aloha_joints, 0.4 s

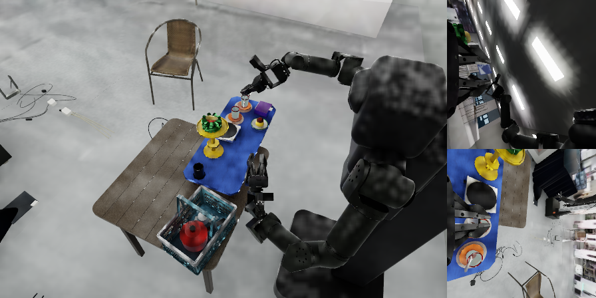R joints -35 -61 29 -100 -89 49 -27, 580 -336 339, 75 12 -65, 12 -99 -5, 9. L joints -11 30 -51 -74 46 -68 -39, 377 69 358, 27 -75 61, -85 -48 -21, 32. Camera 228 750 1192, 26 -60 -75, -92 -39 0
[-0.199, 0.519, -0.891, -1.295, 0.808, -1.183, -0.688, 0.30, -0.618, -1.056, 0.513, -1.737, -1.556, 0.852, -0.472, 0.09]

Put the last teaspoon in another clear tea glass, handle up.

[-0.199, 0.519, -0.891, -1.295, 0.808, -1.183, -0.688, 0.31, -0.624, -1.041, 0.515, -1.729, -1.507, 0.864, -0.487, 0.00]
